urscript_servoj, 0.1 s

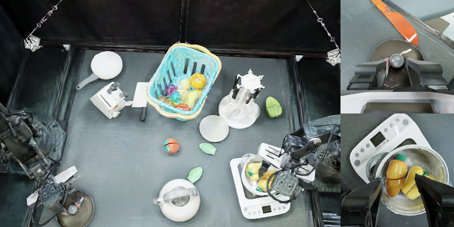R joints 9 -29 59 20 46 -68, -83 -266 93, -28 20 -94, 42 91 6, 44. L joints -49 -12 81 -2 -26 0, -189 304 25, -54 -46 -70, -66 75 2, 25. Camera -301 15 917, 44 2 -90, 5 -100 1
servoj([0.1623, -0.5070, 1.0317, 0.3534, 0.8053, -1.1895]) # right
rq_move(83) # right
servoj([-0.8591, -0.2015, 1.4168, -0.0304, -0.4590, 0.0045]) # left
rq_move(157) # left

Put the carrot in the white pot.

servoj([0.1650, -0.4928, 1.0345, 0.3609, 0.8085, -1.2060]) # right
rq_move(57) # right
servoj([-0.8430, -0.1992, 1.4141, -0.0149, -0.4534, 0.0048]) # left
rq_move(180) # left
